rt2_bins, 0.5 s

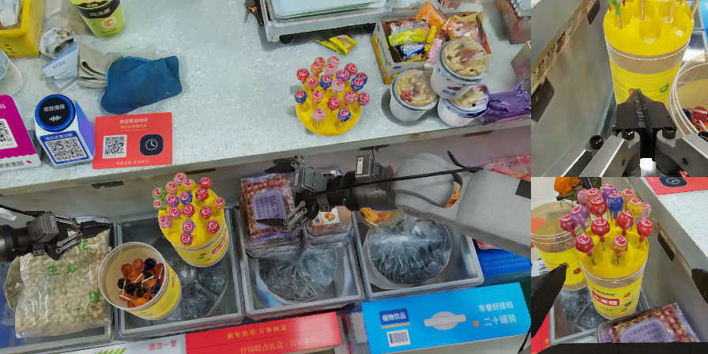R 419 15 38, 25 84 -49, 96 -28 -1, 100. L 431 328 -51, 20 -84 -50, -97 -23 0, 0. Camera 105 51 925, 37 -5 -93, -14 -99 0

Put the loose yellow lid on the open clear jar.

0 170 71 186 109 135 107 0 84 166 139 114 126 166 255
